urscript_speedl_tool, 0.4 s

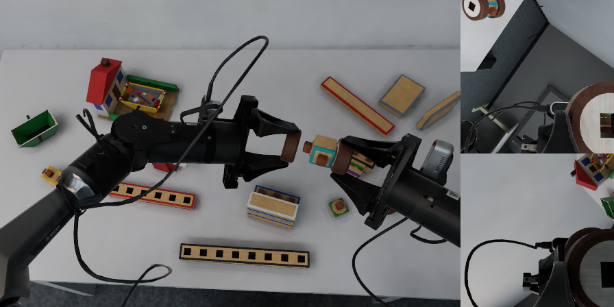R 135 551 238, -74 23 63, -21 81 -54, 51. L 48 560 269, 93 36 13, 23 -79 56, 51. Camera 849, -5 91 41, 100 6 0

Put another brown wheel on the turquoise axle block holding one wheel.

speedl(in_tool([0.000, 0.000, 0.000, 0.00, 0.00, 0.00]), a=5) # right
rq_move(233) # right
speedl(in_tool([0.000, 0.000, 0.000, -0.01, 0.00, 0.00]), a=5) # left
rq_move(232) # left
